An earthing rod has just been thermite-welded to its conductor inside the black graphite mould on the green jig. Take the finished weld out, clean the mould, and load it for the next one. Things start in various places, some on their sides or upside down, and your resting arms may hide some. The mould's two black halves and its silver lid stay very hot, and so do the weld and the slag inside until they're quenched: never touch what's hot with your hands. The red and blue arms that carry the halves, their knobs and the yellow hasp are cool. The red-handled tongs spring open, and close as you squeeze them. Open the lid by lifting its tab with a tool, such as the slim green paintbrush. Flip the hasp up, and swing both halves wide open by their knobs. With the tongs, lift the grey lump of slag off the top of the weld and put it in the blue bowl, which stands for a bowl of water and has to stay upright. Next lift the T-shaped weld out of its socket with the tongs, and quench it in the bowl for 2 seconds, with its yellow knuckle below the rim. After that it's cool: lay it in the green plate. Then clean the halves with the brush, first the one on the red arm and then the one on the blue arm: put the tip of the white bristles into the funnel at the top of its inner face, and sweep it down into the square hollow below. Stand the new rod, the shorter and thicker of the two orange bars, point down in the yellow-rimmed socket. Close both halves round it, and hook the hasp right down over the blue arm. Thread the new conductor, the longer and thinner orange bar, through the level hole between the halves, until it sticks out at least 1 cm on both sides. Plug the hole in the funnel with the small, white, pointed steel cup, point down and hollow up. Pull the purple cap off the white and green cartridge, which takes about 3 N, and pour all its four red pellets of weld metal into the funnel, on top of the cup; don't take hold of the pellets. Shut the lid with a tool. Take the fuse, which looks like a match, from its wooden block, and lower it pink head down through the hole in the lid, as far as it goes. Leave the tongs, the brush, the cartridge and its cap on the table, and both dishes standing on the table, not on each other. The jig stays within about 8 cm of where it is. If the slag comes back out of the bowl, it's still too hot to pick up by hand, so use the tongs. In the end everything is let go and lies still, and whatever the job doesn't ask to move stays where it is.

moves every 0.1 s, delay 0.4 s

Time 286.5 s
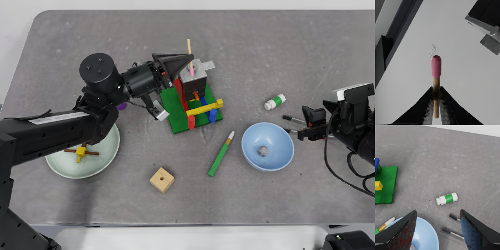C563 R567624328478557579596501526046 L503612353588492547464552577005

L500495509524497504496
L500495508524497504496
L500498506517497503496
L499501503510498501496
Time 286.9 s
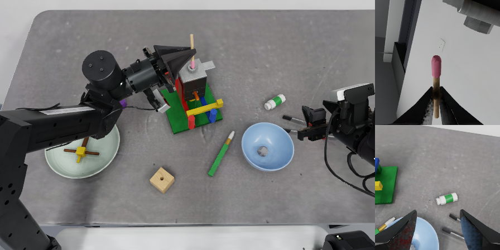C563 R567624328478557579596501526046 L504611355589486544461527588005

L499504503505499500496
L499505503504499500496
L499506503504498500496
L498504503503498500496
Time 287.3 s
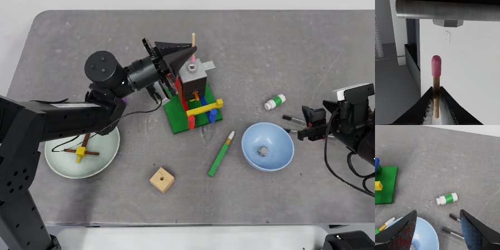C563 R567624328478557579596501526046 L504611357589481542458505591005

L498501503
L498499503
L498499503
L498499503
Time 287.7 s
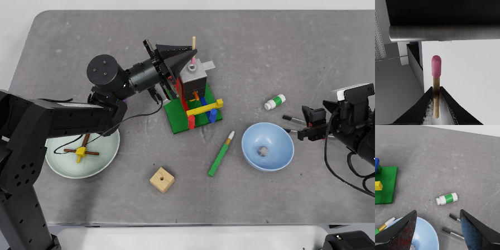C563 R567624328478557579596501526046 L505614357589480541459501591005

L498499503
L499500503
L499500502
hold
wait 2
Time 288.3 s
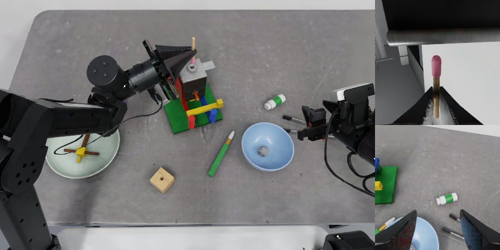C563 R567624328478557579596501526046 L504614358589480541458500591005

L499501501
L499503501
L500505501
L500506501
L500506501
L499506500
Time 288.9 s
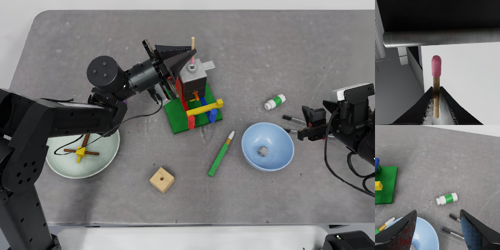C563 R567624328478557579596501526046 L504614358588479542457500590005

L499504500
hold
hold
hold
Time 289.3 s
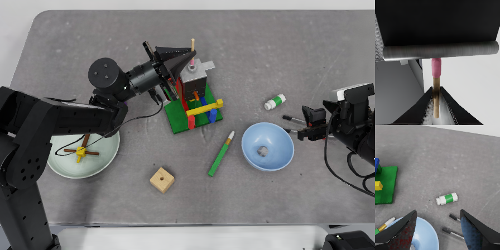C563 R567624328478557579596501526046 L504616358588479542457500590005

L500503500
L500506499
L500507499
L500506500
L501506500
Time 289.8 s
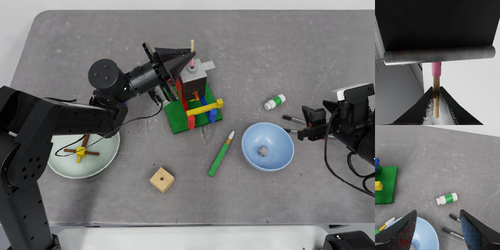C563 R567624328478557579596501526046 L504617358588479542457500590005

L500506500
L500508500
L500511500
L500510500
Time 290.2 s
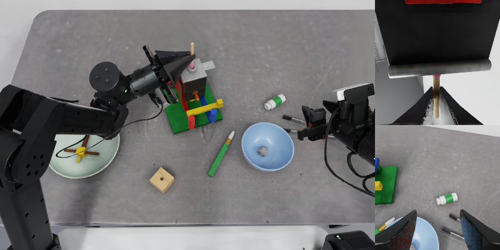C563 R567624328478557579596501526046 L504619358588479542457500590005

L500504500
hold
hold
hold
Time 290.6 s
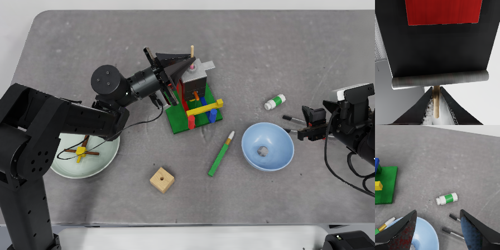C563 R567624328478557579596501526046 L504621358588479542457500590005

hold
L500501500500501500520
L500501500500501500520
L500501500500501500515
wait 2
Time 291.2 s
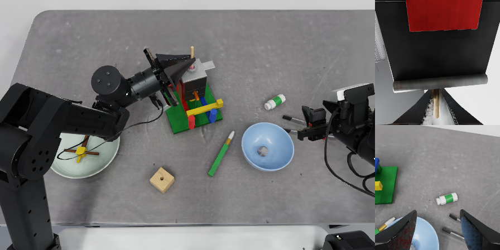C563 R567624328478557579596501526046 L504621358588479542457500590007

L501498499
L501498499
L492496495
L482494491
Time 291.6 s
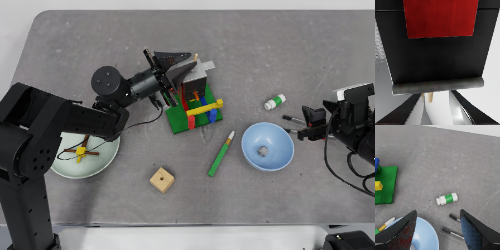C563 R567624328478557579596501526046 L504622358588479542457500590024

L476489487
L474485486
L476476483
L476468483
L478465481
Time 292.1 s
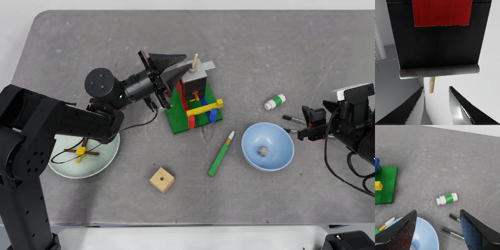C563 R567624328478557579596501526046 L499621356588480542457500590024

L478467480
L488482487
L497495495
L501504499497501501500
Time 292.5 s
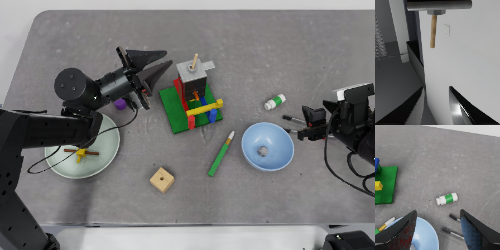C563 R567624328478557579596501526046 L489611350588478542457498590024

hold
hold
hold
hold
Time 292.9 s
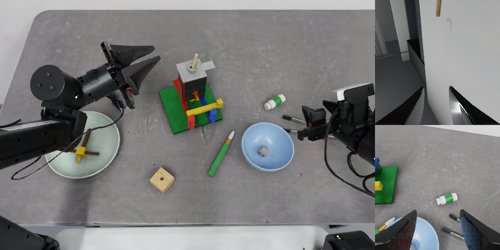C563 R567624328478557579596501526046 L485604346588478541457499590024

hold
hold
hold
hold
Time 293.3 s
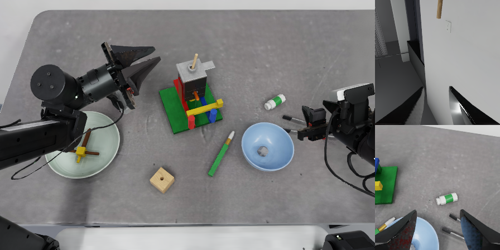C563 R567624328478557579596501526046 L485604346589479541458499591024

hold
hold
hold
hold
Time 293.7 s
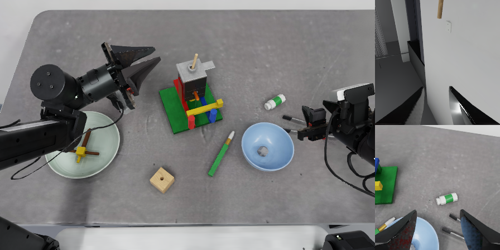C563 R567624328478557579596501526046 L485604346589479541458499591024

hold
hold
hold
hold
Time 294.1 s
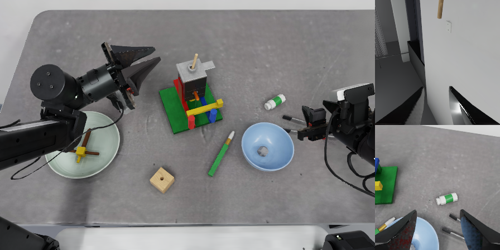C563 R567624328478557579596501526046 L485604346589479541458499591024

hold
hold
hold
hold
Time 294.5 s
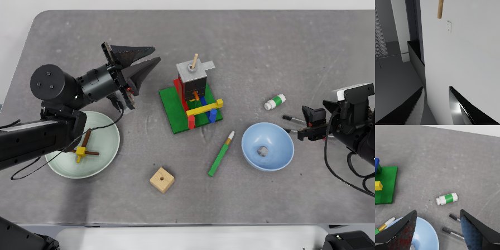C563 R567624328478557579596501526046 L485604346589479541458499591024

done
